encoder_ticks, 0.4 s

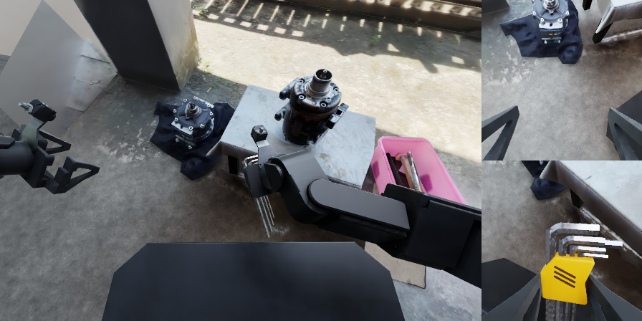R joints -28 22 72 -114 -37 -55 70, 437 -14 310, 32 30 -90, 38 -91 -17, 45. L joints 27 -85 -60 110 69 -7 -26, 452 369 391, 47 -33 -82, -58 -82 0, 99. Torso joints 320. Base. Camera 220 24 783, 50 0 -87, 0 -100 0
1724,2300,2870,752,1628,1423,2839,45,2361,1085,1368,3295,2837,1973,1749,99,320,0,0,2048

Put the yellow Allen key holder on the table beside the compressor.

1667,2250,2865,850,1623,1427,2860,1,2361,1085,1368,3295,2837,1973,1749,100,320,0,0,2048
